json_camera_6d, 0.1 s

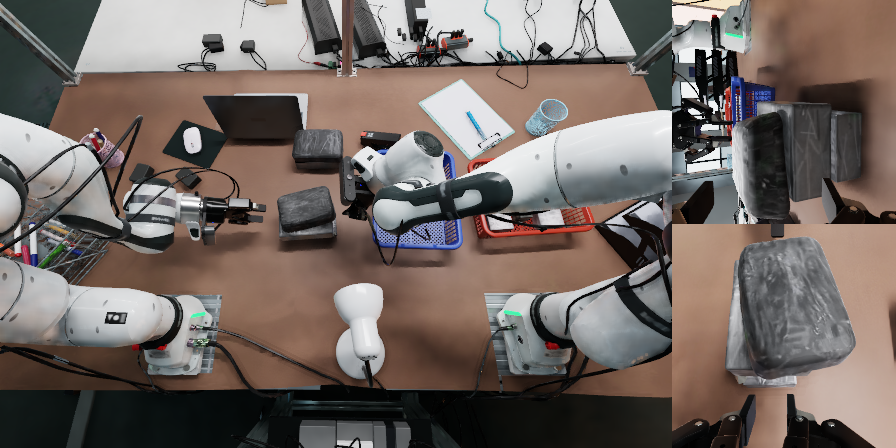R 31 -49 856, -44 31 84, -4 -94 33, 30. L -218 -30 874, 94 6 32, -32 33 89, 88. Camera 933, -2 -32 -95
{"right": {"position": [0.031, -0.049, 0.856], "rotation": [-0.895, -0.110, -0.431, -0.041, -0.945, 0.325], "gripper": 0.030}, "left": {"position": [-0.218, -0.030, 0.874], "rotation": [0.048, 0.943, -0.328, -0.325, 0.326, 0.888], "gripper": 0.088}}

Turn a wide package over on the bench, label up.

{"right": {"position": [0.029, -0.049, 0.859], "rotation": [-0.892, -0.115, -0.438, -0.038, -0.945, 0.326], "gripper": 0.030}, "left": {"position": [-0.218, -0.030, 0.874], "rotation": [0.049, 0.943, -0.329, -0.323, 0.326, 0.888], "gripper": 0.089}}
